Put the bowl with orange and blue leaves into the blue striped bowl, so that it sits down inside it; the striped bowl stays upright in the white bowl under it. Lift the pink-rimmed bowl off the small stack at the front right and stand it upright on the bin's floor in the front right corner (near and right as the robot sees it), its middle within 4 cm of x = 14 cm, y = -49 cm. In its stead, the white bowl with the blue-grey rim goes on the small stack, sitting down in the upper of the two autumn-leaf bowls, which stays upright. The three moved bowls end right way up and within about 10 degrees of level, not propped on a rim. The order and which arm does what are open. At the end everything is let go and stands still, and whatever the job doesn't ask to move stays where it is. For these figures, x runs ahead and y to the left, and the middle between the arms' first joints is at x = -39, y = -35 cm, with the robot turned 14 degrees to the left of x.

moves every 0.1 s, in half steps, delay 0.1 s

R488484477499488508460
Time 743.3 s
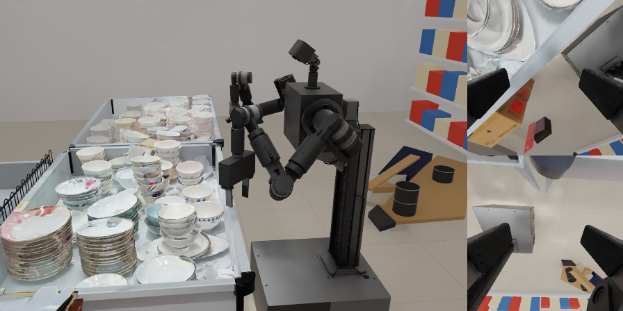C521 R504679798505600501487499599086e521650837 L505676589500600502560498580086e541649563

R477466453500474518460
R485476468501482512463
R497492492500494504476e496486504
R500498500500498500491e503490512
hold
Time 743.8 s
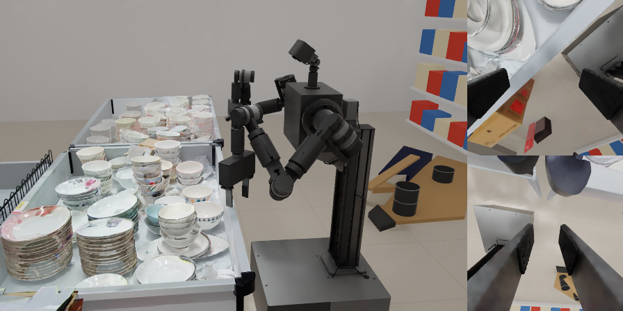C521 R501675792498600501477498597029e517647834 L505676589500600502560498580086e542648563

hold
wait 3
R495500491498498502500e498500496
R481504468496494502500e490504481
R465508434492490503500e480506458
R450510404489486505500e473508437
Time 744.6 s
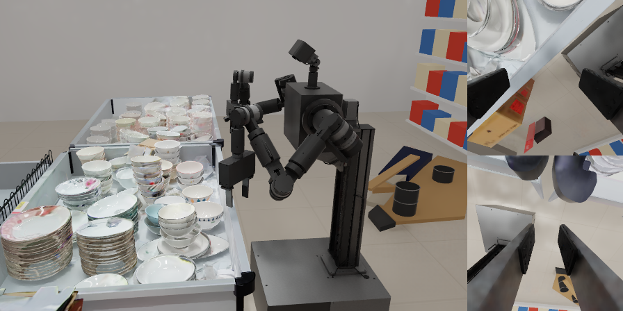C521 R498675787497600499473500596028e516647830 L505676589500600502560498580086e542648563

R440512381489480507500e470508420
R434514362489476511500e472508404
R432514348490474517500e477508393
R433512340494470521500e484504386
R439508337497468524500e493500381
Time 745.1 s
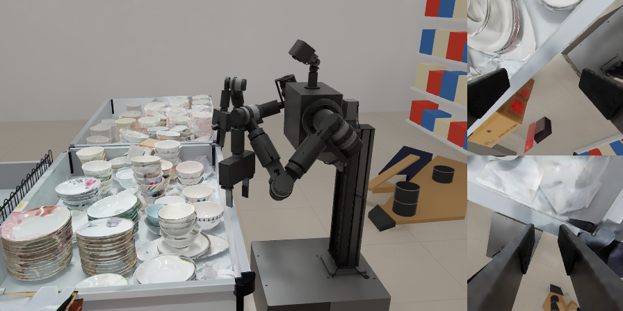C521 R481679753487598488452504588028e509649808 L505676589500600502560498580086e542648563

R447502339501468528500e501498379
R456496348505468533500e510496386
R467490362507468533500e517494397
R477484379507470531500e522492412
R485482400507474529500e522492428
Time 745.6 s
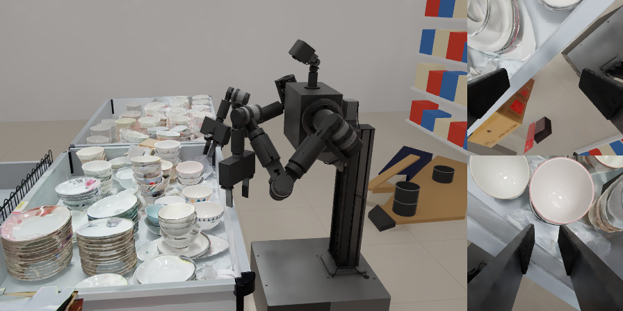C521 R469678713465592484430485569028e511648779 L505676589500600502560498580086e542648563

R490484425506482523500e520494448
R497488455503490512500e511496469
R500494484502496504500e505498488
hold
hold
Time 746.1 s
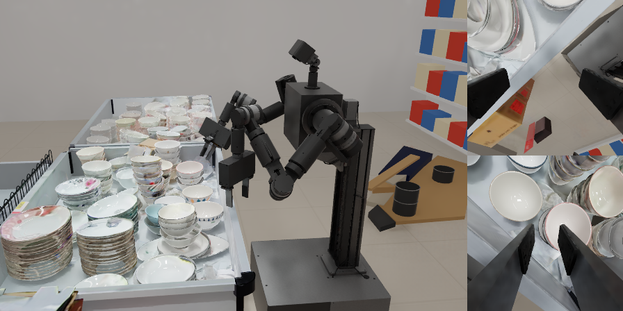C521 R467675700455588483425473560028e514647769 L505676589500600502560498580086e542648563

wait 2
R488524497e503512506
R468566495e506528515
R468576499e508532517
R484540502e505518511
R496508502
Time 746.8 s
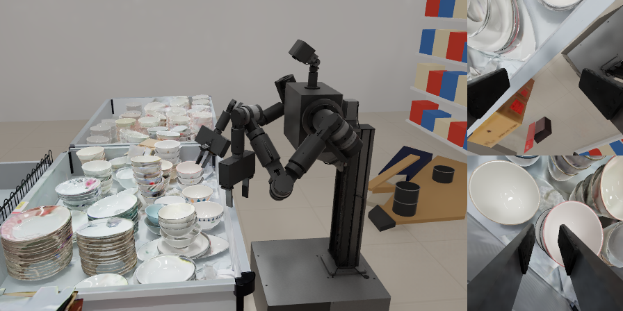C521 R462686699455587483425473560028e515651770 L505676589500600502560498580086e542648563

hold
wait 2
R498512502
R496524504
R493528505e489498527
R493528505498500500500e485492531
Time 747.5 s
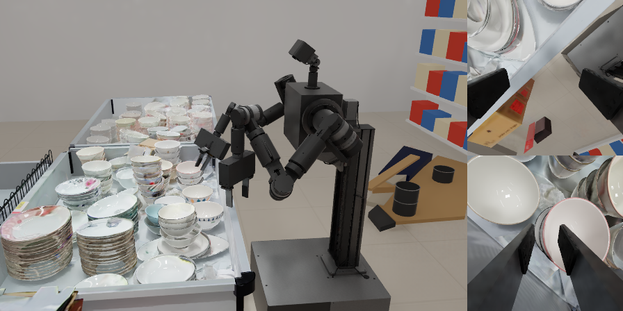C521 R462689700455587483425473560028e515652772 L505676589500600502560498580086e542648563

R491526507
R495518506
R500510502
R500504502500500500472e491488509
R500502500500500500472e491488509
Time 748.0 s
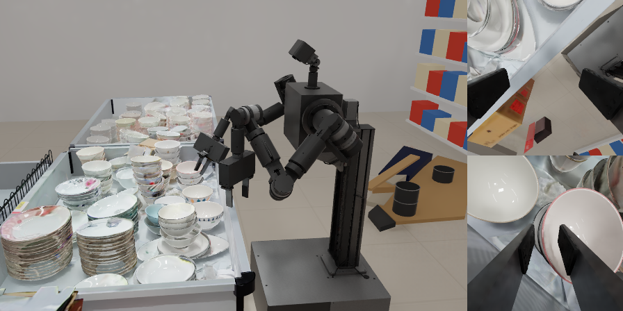C521 R461694701455587482425473560017e514652776 L505676589500600502560498580086e542648563

R498498502500500500494
R500500500500500500495
R500500500500500500495
R500500500500500500495
R500482500
R500464500
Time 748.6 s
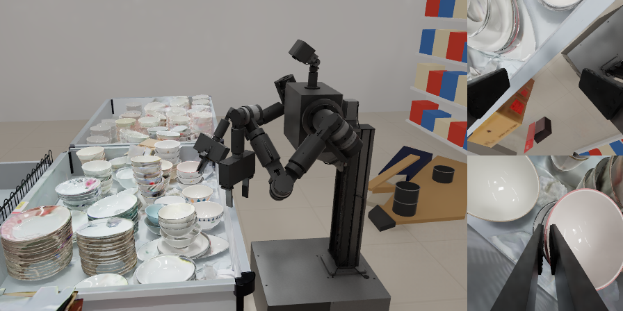C521 R461694701455587482425473560006e513651777 L505676589500600502560498580086e542648563

R506446501
R514434501
R524430503
R534430502
R522460500
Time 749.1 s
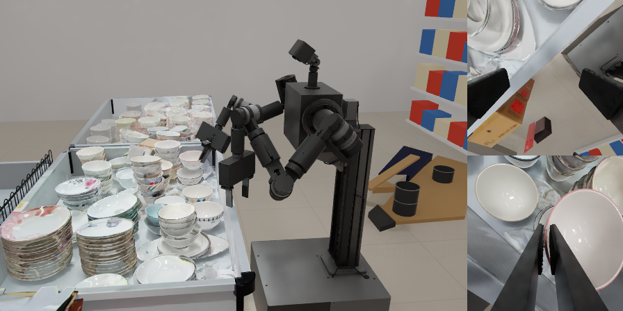C521 R465679702455588482425474561006e510644775 L505676589500600502560498580086e542648563

R506488499
hold
hold
hold
hold
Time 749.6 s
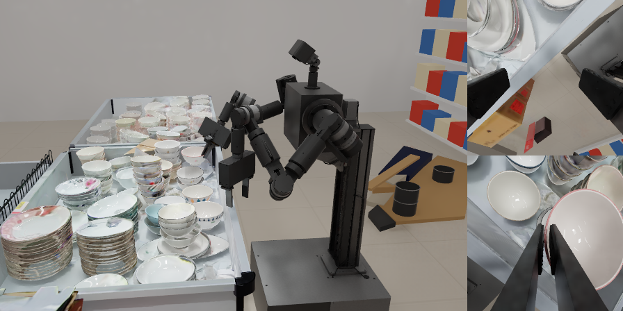C521 R467675701455587482425474560006e510642774 L505676589500600502560498580086e542648563

hold
hold
hold
hold
R495502510500506500495e500502502
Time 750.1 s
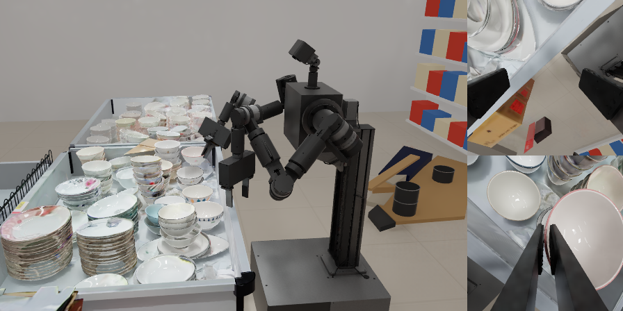C521 R467675701455587482425474560006e510643774 L505676589500600502560498580086e542648563

R482510532498524498495e504510502
R469516561496544498495e506522505
R465522587496560500495e510528505
R465526603496570502495e511532507
R473526606498572502495e512532505
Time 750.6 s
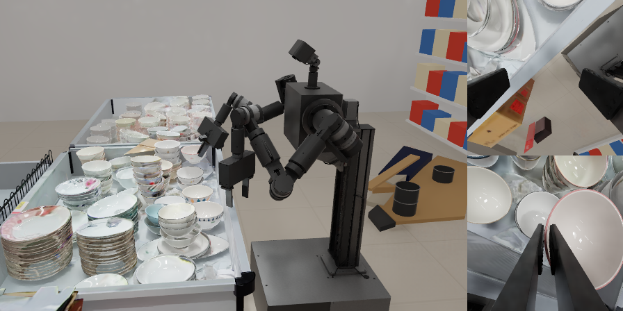C521 R460678716451587497452476584006e511647775 L505676589500600502560498580086e542648563

R483524599498566504495e512528505
R491518580498552504495e510524505
R497512548500530502495e508516503
R500504518500512502495e502506500
hold
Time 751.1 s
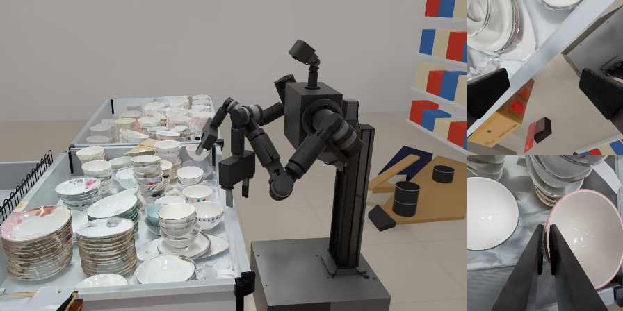C521 R456684736453586518495477597006e514653776 L505676589500600502560498580086e542648563

hold
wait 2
R498544500e509520507
R500624500502500498495e530558517
R506642503e538564518
R508574503e521534510
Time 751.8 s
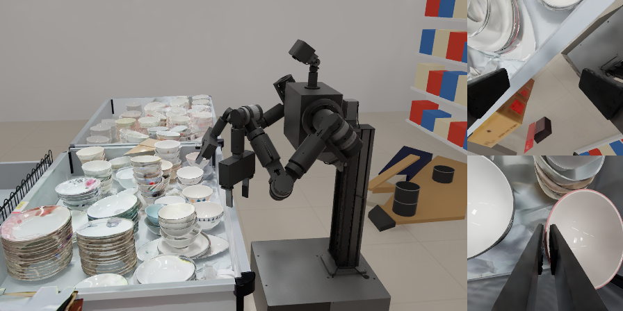C521 R456699736453586518496477597006e517659778 L505676589500600502560498580086e542648563

R502514500
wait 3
R500502500
R500504500502500500495
R500506500
R500506500
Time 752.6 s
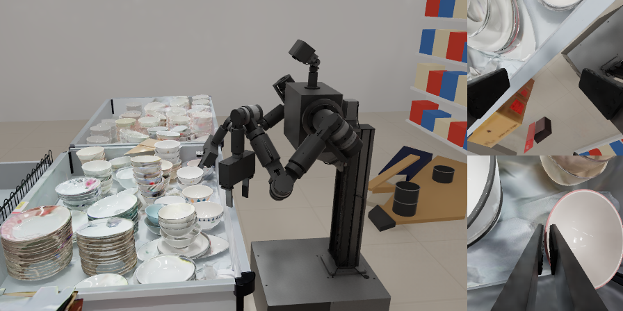C521 R457705737453586519496476597005e519663780 L505676589500600502560498580086e542648563

hold
R500502500
R500504500e491492509
R500506498e491492509
R500500500
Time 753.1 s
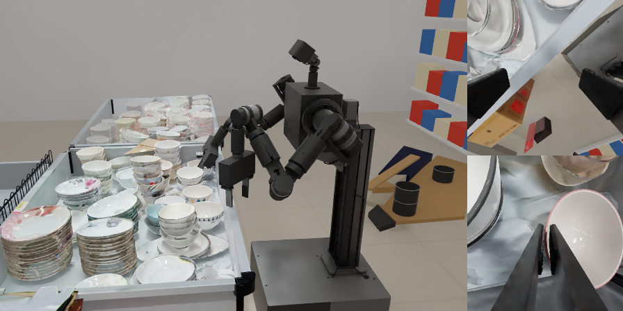C521 R457706736452586520495475597005e519662780 L505676589500600502560498580086e542648563

R500500500
hold
hold
R500500500500500500517
R500500500500500500517
R500502500500500500507
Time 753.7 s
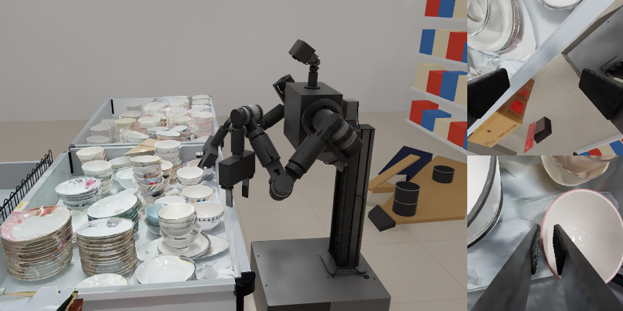C521 R457706736453586520495475597018e518662780 L505676589500600502560498580086e542648563

hold
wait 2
R501478494
R501458488
R499422492
R500396498
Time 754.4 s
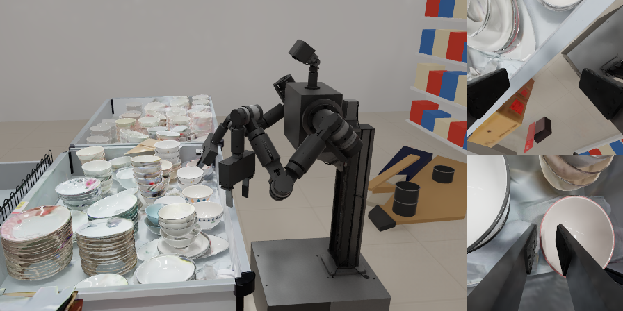C521 R457702736453586520496475597022e517660779 L505676589500600502560498580086e542648563

R499388512
R497392524
R492410553
R489426579
R490432591
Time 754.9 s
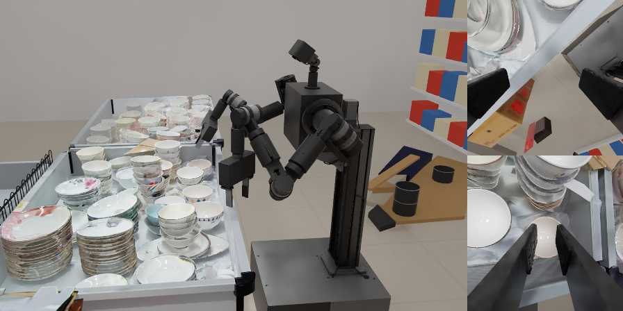C521 R456673744453586520495475597022e510647780 L505676589500600502560498580086e542648563

R490430589
R492460551
R497490514
hold
hold
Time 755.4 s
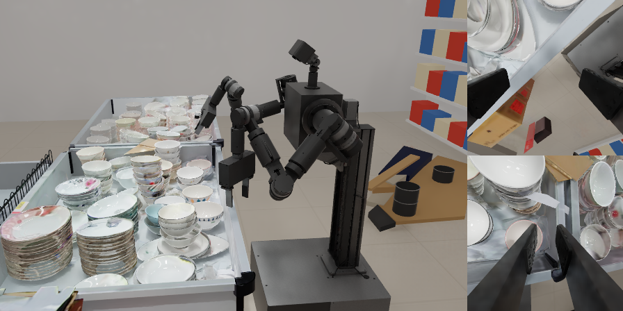C521 R454662757452586520496475597022e507643788 L505676589500600502560498580086e541648564

L480474536506486499460
L458448570510470497460
L451438585512468497463e448432537
L451438585512468497477e457426528
L471464547506484499491
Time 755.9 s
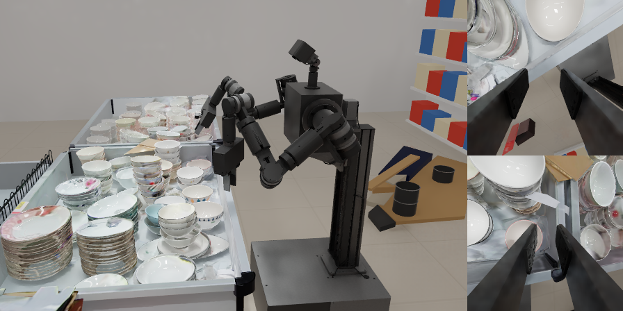C521 R454662757452586520496475597022e507644788 L497666603501600510541491591034e533640570

L493490513
hold
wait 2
L491506511502496500500e497504508
L467526547510484499500e491516527
L436552590519470496500e482528552
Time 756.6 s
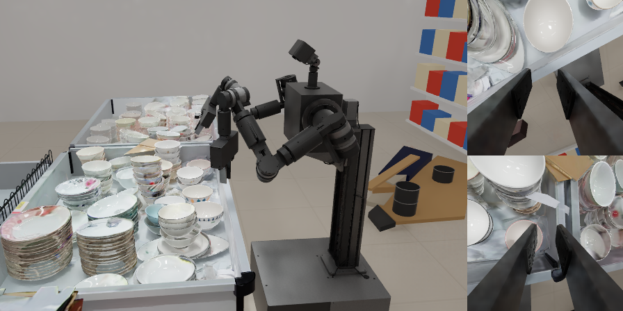C521 R454662757452586520496475597022e507644788 L493665609501599513535487593029e530636575

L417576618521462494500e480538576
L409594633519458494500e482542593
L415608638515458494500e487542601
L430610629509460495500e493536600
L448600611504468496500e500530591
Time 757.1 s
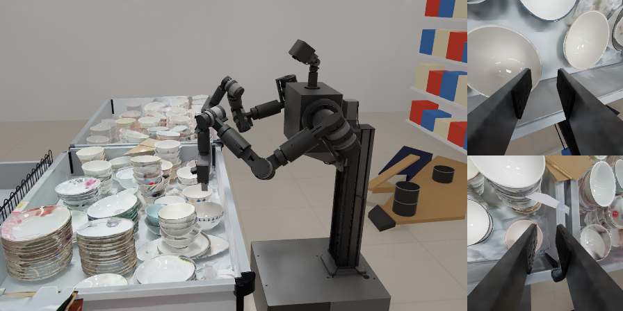C521 R454662757452586520496475597022e507644788 L471688641497596529498471596029e526646595

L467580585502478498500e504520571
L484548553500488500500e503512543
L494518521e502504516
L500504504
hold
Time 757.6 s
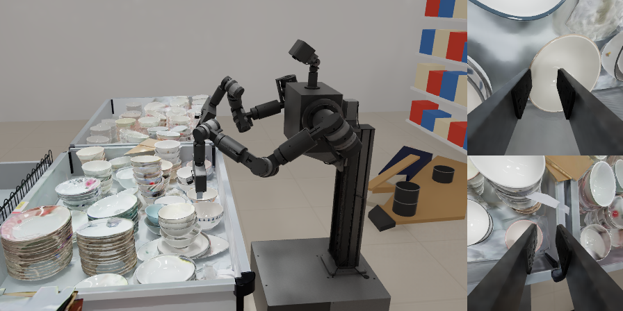C521 R454662757452586520496475597022e507644788 L465702657494596529484470594029e526651608

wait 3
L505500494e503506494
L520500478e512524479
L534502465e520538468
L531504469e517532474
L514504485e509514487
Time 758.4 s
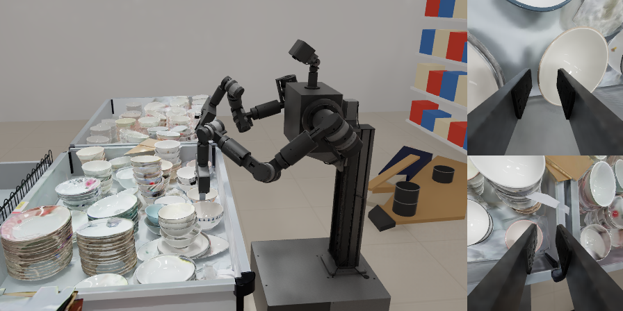C521 R454662757452586520496475597022e507644788 L469702652493596529485470594029e528654604

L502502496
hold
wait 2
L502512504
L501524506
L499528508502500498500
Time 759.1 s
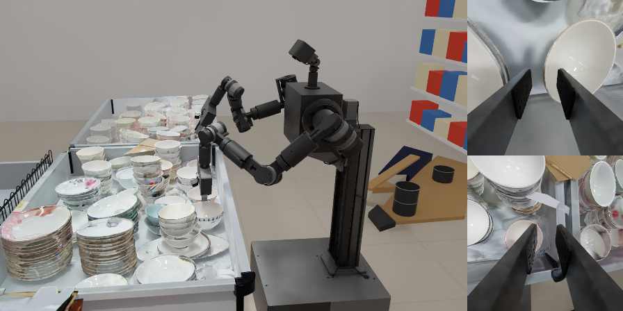C521 R454662757452586520496475597022e507644788 L470704652494595529484470594029e530657603

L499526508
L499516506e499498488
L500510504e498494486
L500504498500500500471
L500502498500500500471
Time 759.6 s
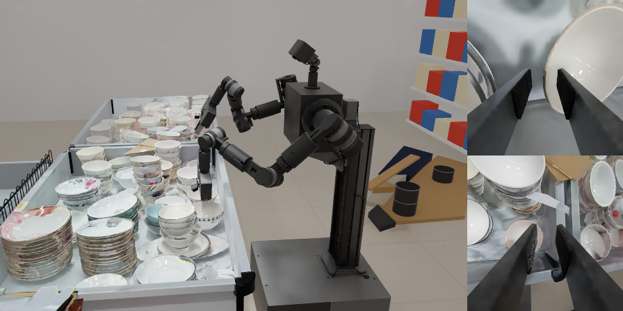C521 R454662757452586520496475597022e507644788 L471709653495595530484470594029e530657602

L500500500500500500493
hold
hold
hold
L500484500
L500468500
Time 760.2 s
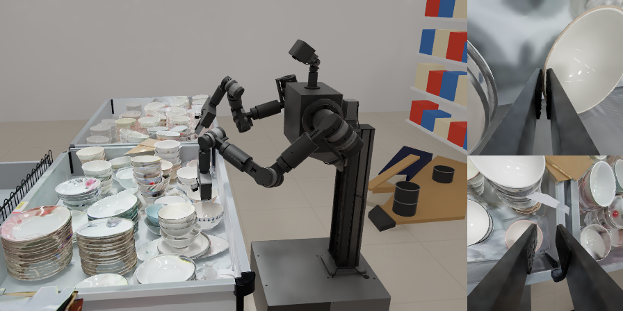C521 R454662757452586520496475597022e507644788 L470708653495595530484470594003e530657602

L499440494
L499418488
L500410478
L501410470e481450474
L500448482e488466481
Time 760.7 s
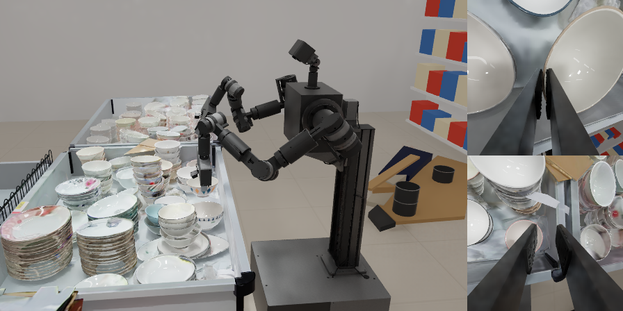C521 R454662757452586520496475597022e507644788 L471690649495595530484470594003e526650600

L498484496
hold
hold
hold
hold
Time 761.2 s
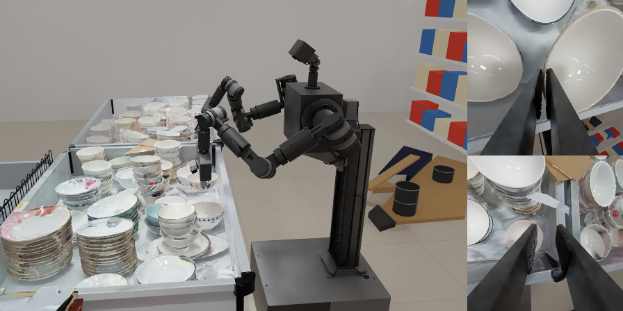C521 R454662757452586520496475597022e507644788 L471686647495595530484470594003e526647597

L502500478500498500498e505506488
L509498420502494498498e517520458
L517496357504488498498e532532427
L529494326504486500498e544536412
L536492337502486502498e545530420
L528494390500490502498e532518449
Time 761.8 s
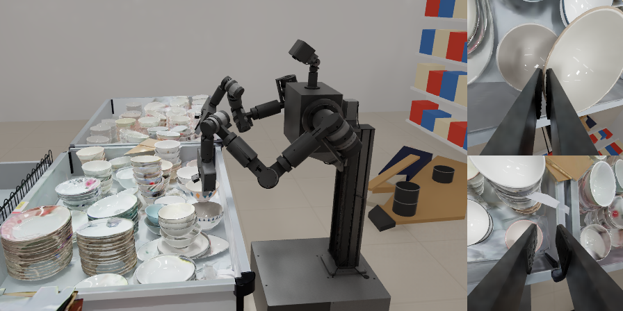C521 R454662757452586520496475597022e507644788 L475684618492595532477467592003e531652584

L513498457e514506479
L503500492
hold
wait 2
L498528500e510516499
L498584500e530546497
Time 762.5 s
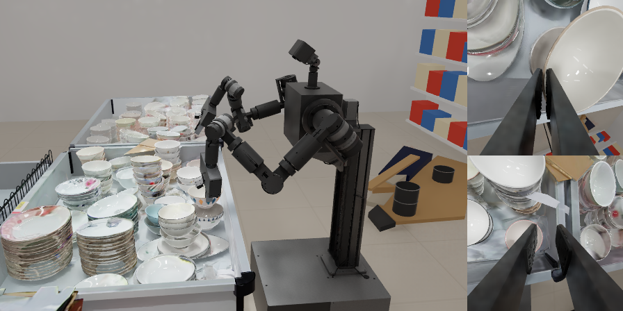C521 R454662757452586520496475597022e507644788 L478685609491594531474467591003e536655578

L502596498e536552498
L504550498e520528498
L502510500
hold
hold
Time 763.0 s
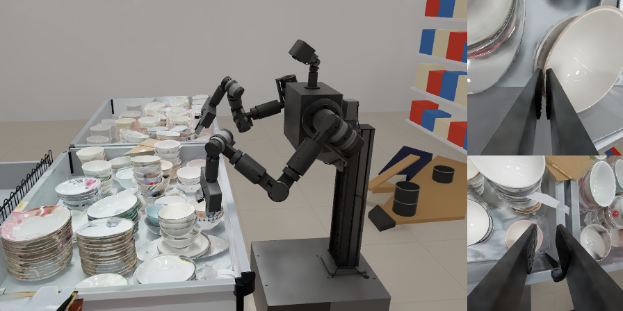C521 R454662757452586520496475597022e507644788 L478698609491595531474467591003e540661578

hold
L500510498502500502498
L500518498
L500516500
L500512500
L500506500500500500517
L500502500500500500517
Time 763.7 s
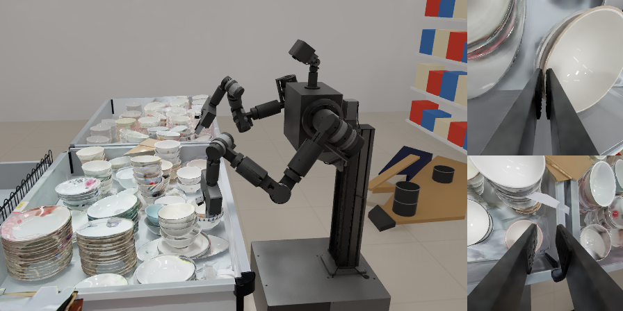C521 R454662757452586520496475597022e507644788 L478701609490594532475466591008e542663578

L500500500500500500507
hold
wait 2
L503478494
L503458488
L493424493500500500508
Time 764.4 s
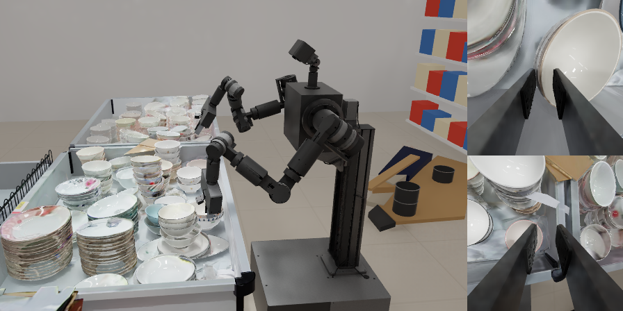C521 R454662757452586520496475597022e507644788 L478699608490594532475466591019e540661578

L486400502500500500508
L462400516
L441410526
L462446518
L489482505
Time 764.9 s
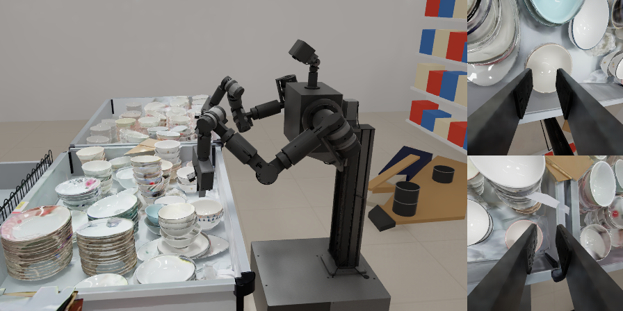C521 R454662757452586520496475597022e507644788 L471678610490594532474467590027e530645580

hold
hold
hold
L494504503498504504500e500502500
L479514510493514511500e500504500
L459526522486526523500e500506500
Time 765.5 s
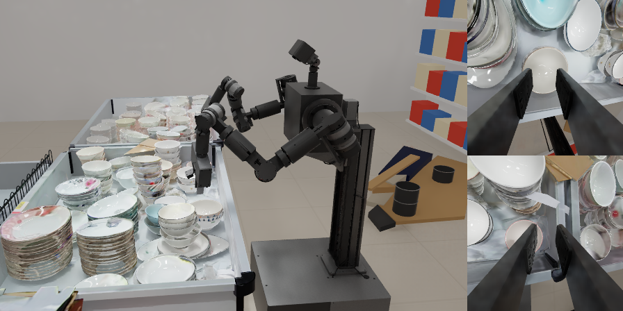C521 R454662757452586520496475597022e507644788 L468676611488594531478467592027e529643581

L442534534478538532500e500508502
L434542549474552539500e500510504
L435548565469562543500e500512504
L443552582469570543500e499512506
L457552598469574541500e499514508
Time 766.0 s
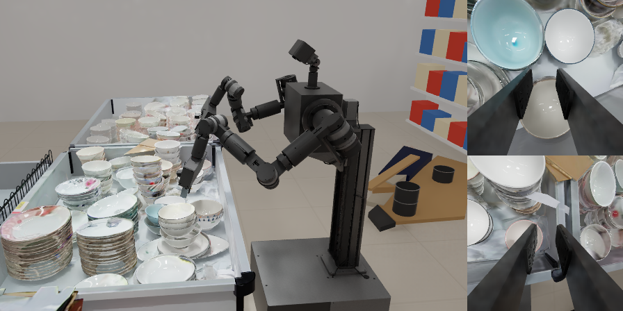C521 R454662757452586520496475597022e507644788 L454685622470593521524486596027e529646581

L476552608472574539500e501514508
L494550610476572534500e501516508
L507546599481562526500e501514508
L514536580488548521500e501510506
L513522550495528512500e502508500
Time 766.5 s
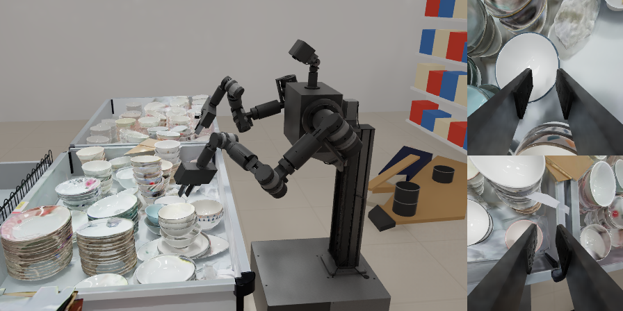C521 R454662757452586520496475597022e507644788 L449699651454585526579526556027e529649584

L506508517498510504500e502504500
hold
hold
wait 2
L496512498
L492522495
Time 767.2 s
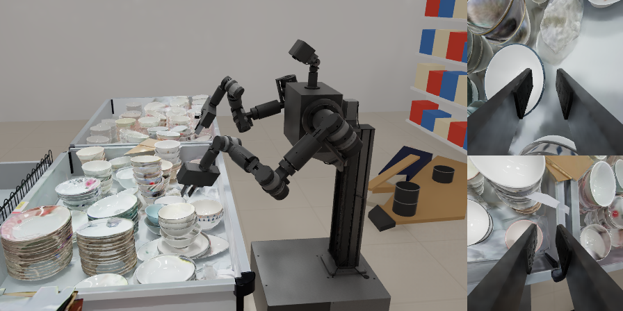C521 R454662757452586520496475597022e507644788 L450702655453584529582529549027e530651584

L490526495e514536518
L488526495e518544524
L492526495
L496516498
L498510500e510524515
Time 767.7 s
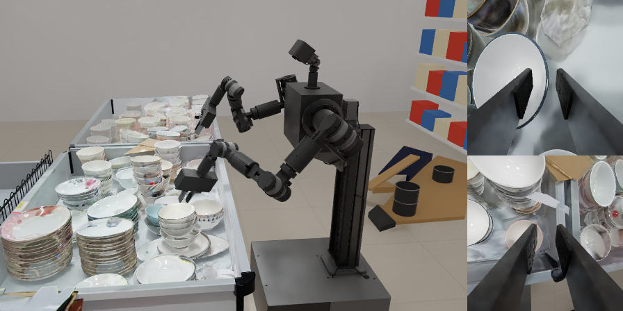C521 R454662757452586520496475597022e507644788 L448708653453584528582529548027e532657587

L498504500500500500474e510522515
L502502500502500500474
L502500500500500500494
hold
hold
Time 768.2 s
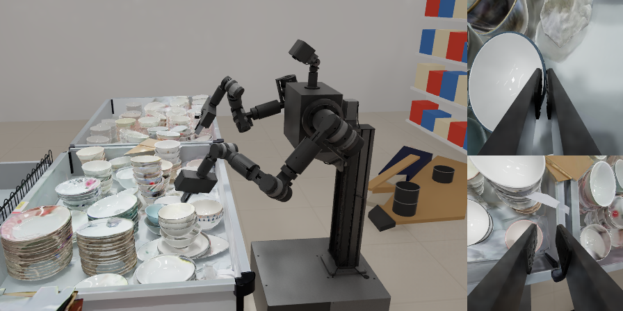C521 R454662757452586520496475597022e507644788 L448709653453584529583529548004e533659589

hold
L501484506
L501468512
L507450509
L514438503e495494506
L516434502e495494508
L518436502
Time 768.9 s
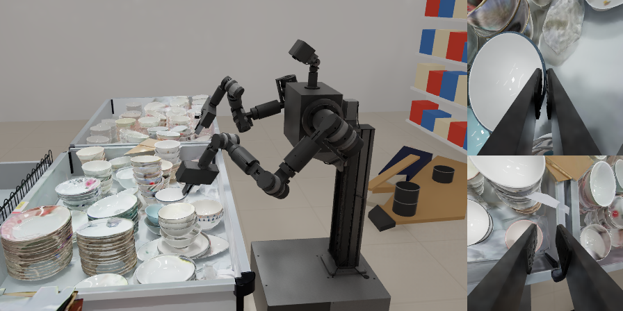C521 R454662757452586520496475597022e507644788 L450698654454584528582529549004e531657590

L526436499
L536434500
L538434500
L538436500
L522462498
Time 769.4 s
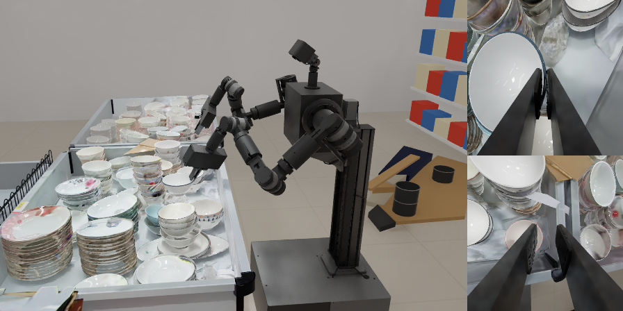C521 R454662757452586520496475597022e507644788 L459681655454584529583529548004e529653590

L506490499
hold
hold
hold
L499500508500504500497e498498504
L497504528498512498497e495494513
